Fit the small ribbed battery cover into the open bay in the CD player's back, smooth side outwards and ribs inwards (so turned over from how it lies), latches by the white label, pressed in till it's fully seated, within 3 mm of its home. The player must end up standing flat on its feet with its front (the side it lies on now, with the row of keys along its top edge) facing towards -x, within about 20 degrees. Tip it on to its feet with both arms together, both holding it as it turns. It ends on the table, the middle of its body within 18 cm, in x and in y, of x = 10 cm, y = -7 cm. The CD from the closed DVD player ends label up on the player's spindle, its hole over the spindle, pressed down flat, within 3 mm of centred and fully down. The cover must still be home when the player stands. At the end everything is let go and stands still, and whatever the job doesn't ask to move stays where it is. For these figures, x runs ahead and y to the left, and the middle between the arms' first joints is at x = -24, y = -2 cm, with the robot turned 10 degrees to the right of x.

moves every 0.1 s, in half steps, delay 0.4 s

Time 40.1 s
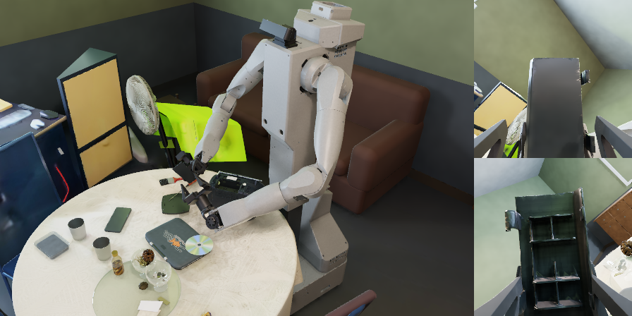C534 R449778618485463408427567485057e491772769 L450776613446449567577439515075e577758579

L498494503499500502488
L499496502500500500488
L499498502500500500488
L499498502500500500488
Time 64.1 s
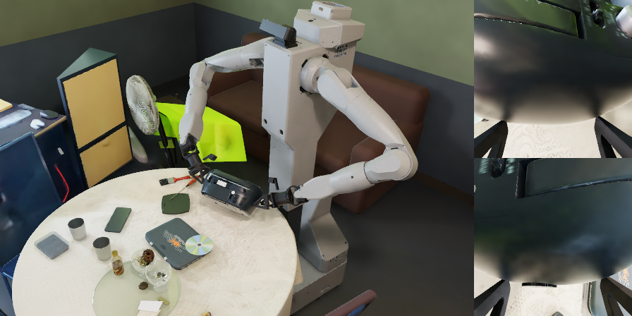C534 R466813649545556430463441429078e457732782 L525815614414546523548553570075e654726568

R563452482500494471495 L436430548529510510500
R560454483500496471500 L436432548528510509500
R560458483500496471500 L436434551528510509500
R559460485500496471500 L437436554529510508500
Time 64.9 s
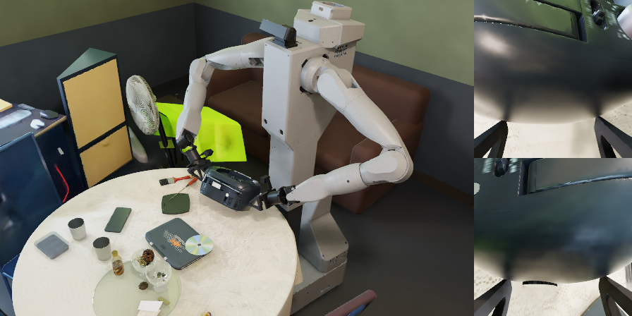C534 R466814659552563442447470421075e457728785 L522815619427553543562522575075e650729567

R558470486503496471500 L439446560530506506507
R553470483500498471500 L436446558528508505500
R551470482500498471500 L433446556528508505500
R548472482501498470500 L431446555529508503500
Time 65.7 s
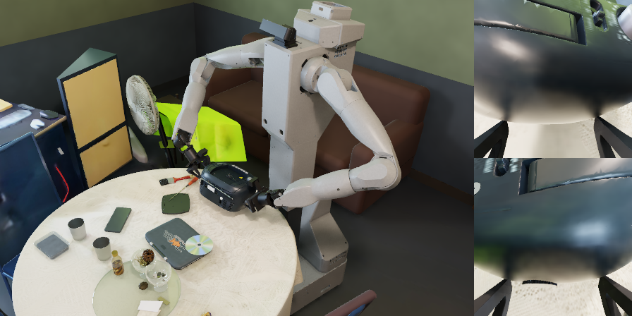C534 R465818671561564452436503423075e458728788 L517818627445555563570490570074e641739568

R548474470495498475500e504524483 L438450552524506504500
R549472463494496477500e502524482 L443448548522504507508
R552472460491496477500 L447448546520502509500
R553472454488496482500 L452450542518500512500
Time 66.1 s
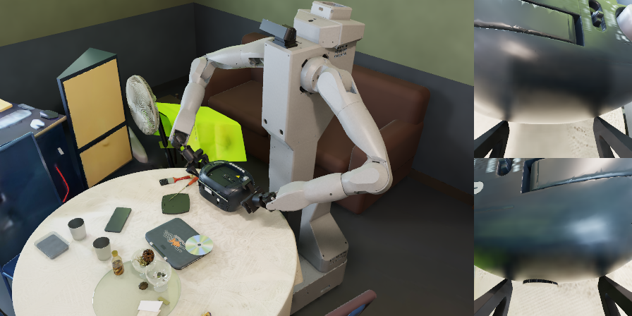C534 R463820677566561456434519428074e458728788 L514820630454553571571474565072e635744569

R551472450486494485500 L454452539514500515500
R550474452485494487500 L457456534514500515500
R547474452485494487500 L459458532513500513500
R545476456486494488500 L460460531510498514500
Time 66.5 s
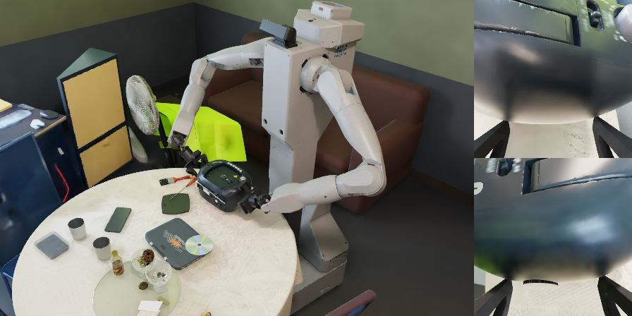C534 R463822680568560457433527431074e459730788 L512822632459552575571466562071e630747570

R543480459488494489500 L462462527510498514500
R540480462488494489500 L466466525509498511500
R539482464490494490500 L469470525509498511500
R535484470491494492500 L472476520506500509500
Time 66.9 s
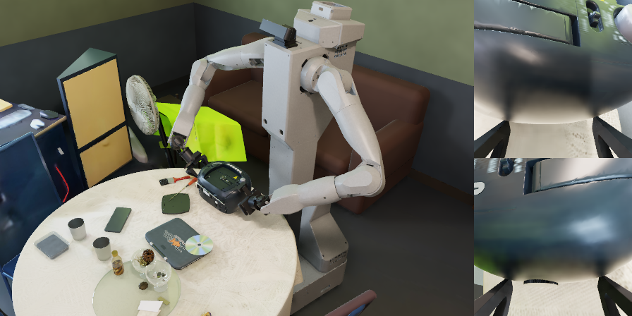C534 R463824681568560457433528431074e459730787 L512824632460552575571466562071e630748571

R529488476493496493500 L477480516505498506500
R522490481495496494500 L480484508504498505500e497512508
R516492487496496495500 L484492501502498504500e499510509
R507490493495496497500 L494494498502498504500
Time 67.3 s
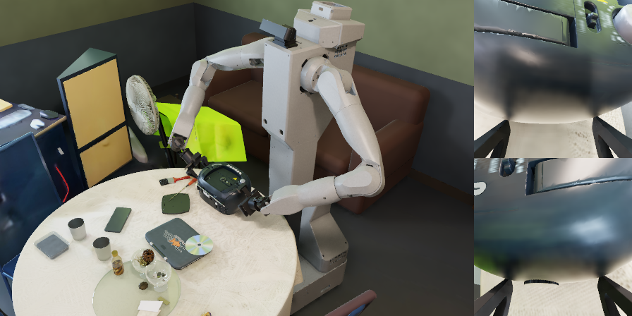C534 R463825681568560458432528432073e459731787 L512825632459552575570466562071e629749571

R501490496495496497500 L499494494502498501500
R499492497 L500494493
R497492501 L504494491
R495496504 L506494487
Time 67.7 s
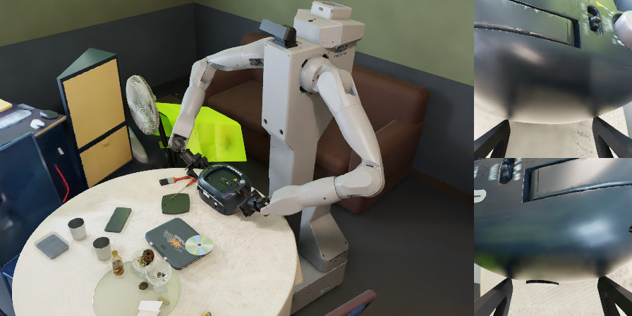C534 R463826681568560458433528432073e459731787 L511825631459553575570466562071e630749572

R490498508 L510494485
R489498509 L514498483
R486498510 L516500484
R485498511 L513500485
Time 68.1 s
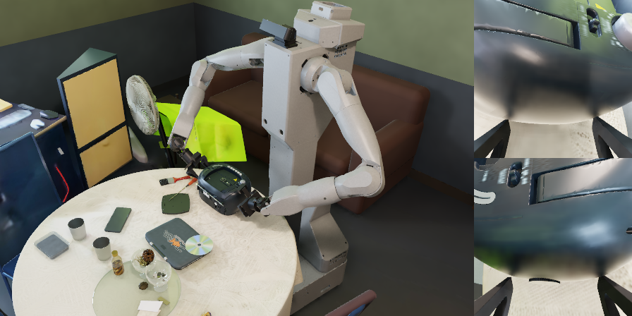C534 R463825681569559458434528430073e459731787 L511825631458551575570466563071e630749571

R490500508e505504506 L508500491
R495500504e507506505 L508502496
R501504503 L506502499
R503506507 L504502498
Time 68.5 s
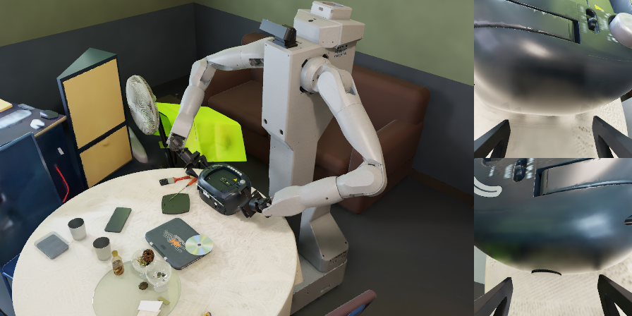C534 R461825683570558458435528430073e459731787 L512824628457551575570467563071e631748571

R504508508 L504500498
R502506504 L504500498
R501504503 L504502498
L504502498
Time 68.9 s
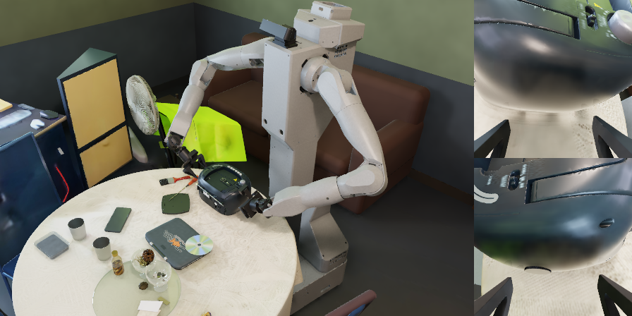C534 R459823682569557456434526430073e459731787 L513824628457551575570467563071e632747570

hold
hold
hold
hold
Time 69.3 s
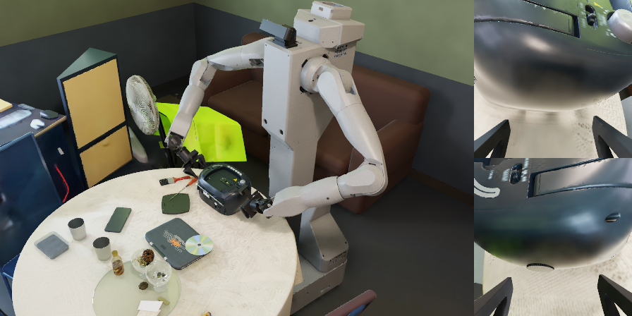C534 R459823682569558457434527430073e460731788 L513824627457551575570467563071e632747570

R492472502500506507495 L504488473491500503507
R483442500500512514495 L506476448481500506500
R485446504500508510494 L503478449483498508500
R492448490499512516494 L492488456477498509507
R511444469497518522494 L479496466472498510500
R528444470494510515494 L480494484479500510500
R524450480499512516494 L479494481479500510507
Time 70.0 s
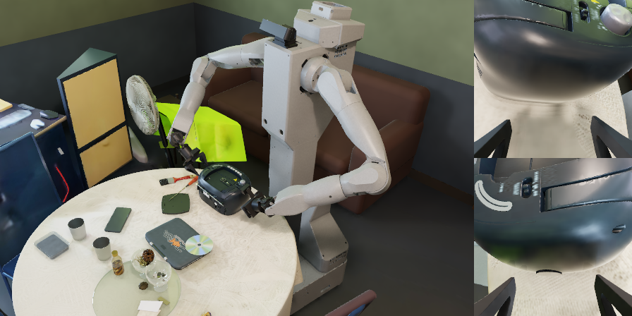C534 R460819683565561455431525433067e460728792 L515822623457555572571472565068e634744569

R518448474501520523494 L478498473472500510500
R524448475499512516494 L481496475477498509500
R531450475500512514494 L480492476477500509507
R532454474505520518494 L479496471472500510500
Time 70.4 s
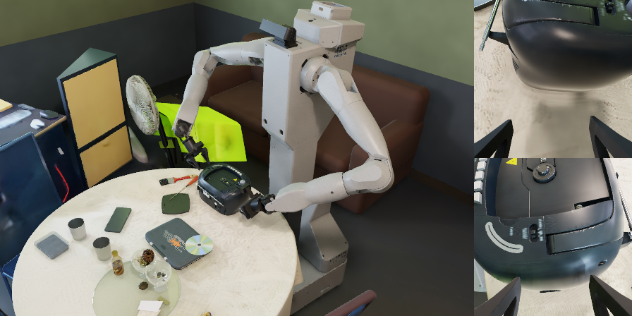C534 R462810679553568448422515440057e461722798 L512821616452563561571488569065e635740567

R540454477504514512494 L480494476476500510500
R546460478509516508494e507508505 L478492475476498510507
R549466478513522509494e506516499 L480496469472498510500
R558474482509516504494 L483496476477500509500
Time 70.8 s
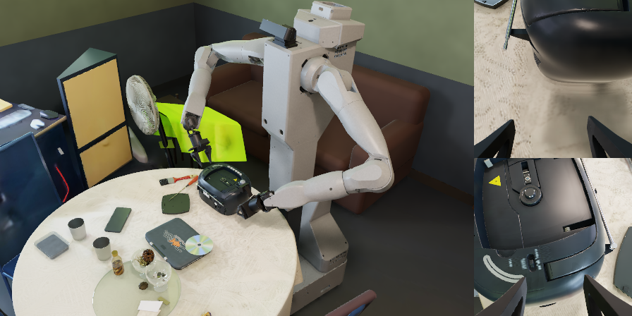C534 R466802674536575444413505451048e463718802 L508821611447570549571505570061e635740566

R571480485512514501494 L480494476477500509507e499508504
R562474480515520506494 L477496470472498510500e498510506
R561474481511514502494 L480496479479498510500
R538482483501502498494 L482500488479500510507
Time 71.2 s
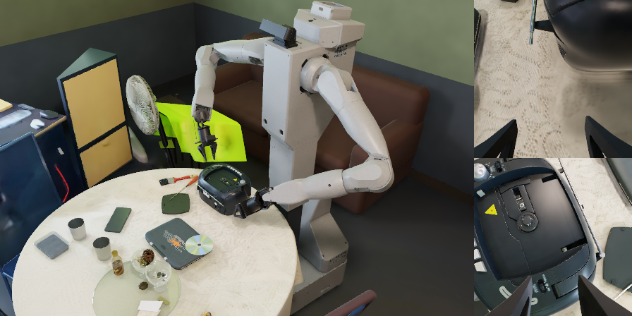C534 R472793669521581445407499463038e464719803 L504821606442574535569522568058e634739566

R511496495500500500495 L475498480469500513500
R496500502 L467494470464498514500
Re491486496 L467494470464498514507
Re489484495 L464490468465500515500
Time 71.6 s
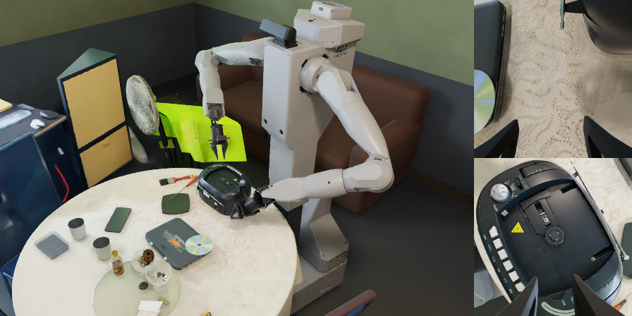C534 R484790666514585450404500473028e463723800 L501819598437575520566539564055e634739566

R493490495 L464492468465500515500
R492492494 L465494466464498514507
L467494467464498514500
L465494469464498514500
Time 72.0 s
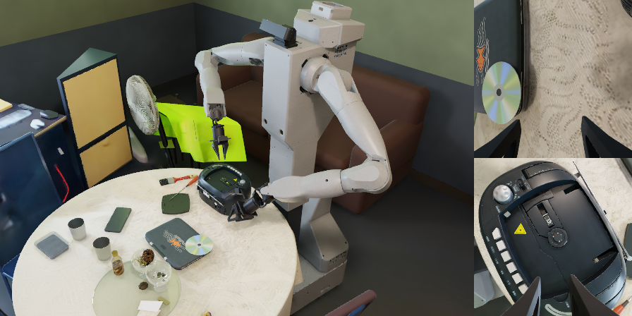C534 R485791667514586451404500474025e463723799 L497820592430572501562559552051e633741567

Re489484495 L465494466464498514507
Re489482495 L462510471472500512500
R493492495 L461524478482500509500
R493494495 L465528483487498505507
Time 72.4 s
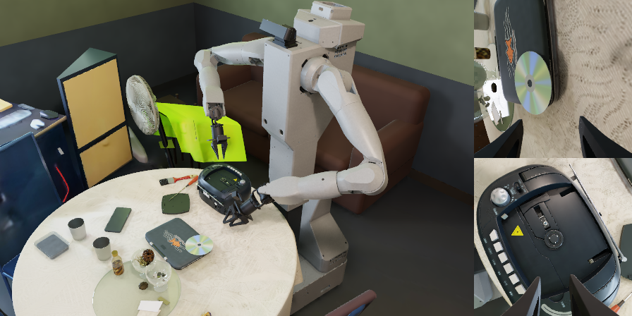C534 R483789666513586450403499474025e462722799 L491819585424562483555576535048e630744567

R505504503 L477514494492500504500e484526516
R503504502 L481510499e490520515
R503502502 L484514499499500502507
Re489484495 L487524501
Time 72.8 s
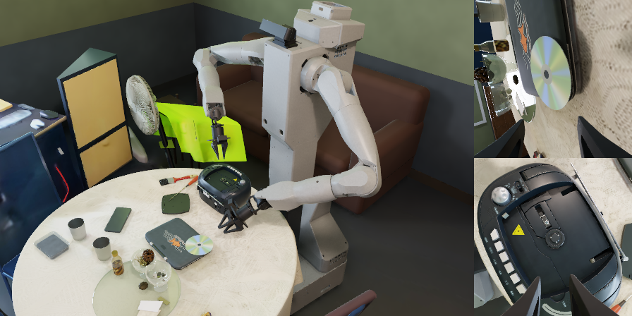C534 R483789666513586450403499474025e461720798 L485822578420553471549585520045e625748569

Re489484495 L487520508
R495494497 L485512507502502501507
R495494497 L486510503
R505504503 L488510499
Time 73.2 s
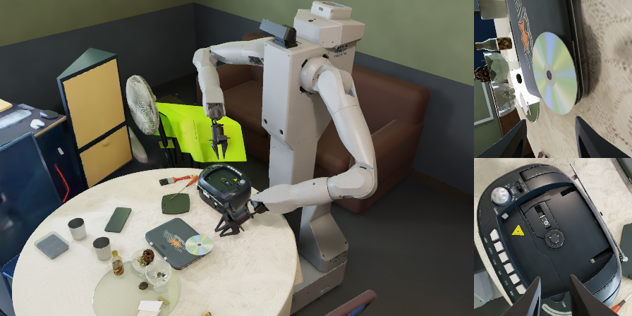C534 R484790666513586450403499474025e460720798 L482824576419550469547586518041e623751571

R503504502 L487510501499500502507
L489506505
L491502506
L494498505502502501507
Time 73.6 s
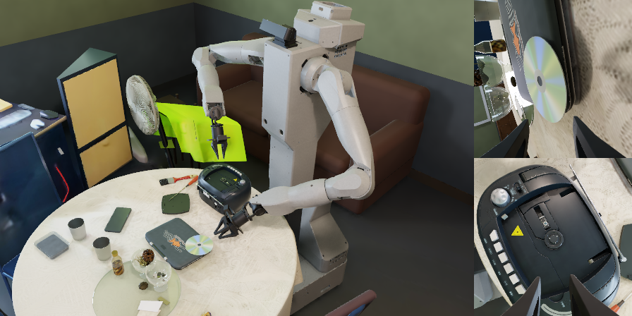C534 R483789666513585450403499474025e459718798 L481828576420551470548586518038e621753572

L493498503
L495498504
L496498502499500502507
L496498502
